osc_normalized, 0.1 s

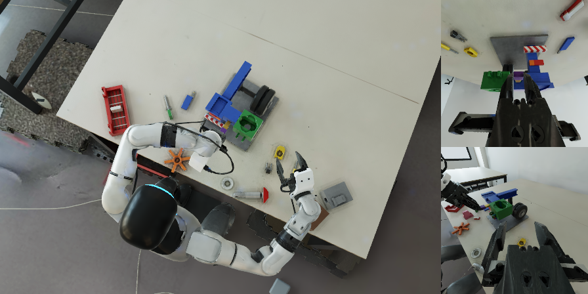R 333 -253 222, 73 65 -20, 66 -75 -1, 57. L 331 -33 159, 50 -7 -86, 14 99 1, 19. Camera 27 -169 1398, 21 9 -97, 41 -91 0

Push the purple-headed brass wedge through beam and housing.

[0.000, 0.000, 0.000, 0.000, 0.000, 0.000, -0.35, 0.005, -0.001, -0.001, 0.000, 0.000, 0.000, 1.00]
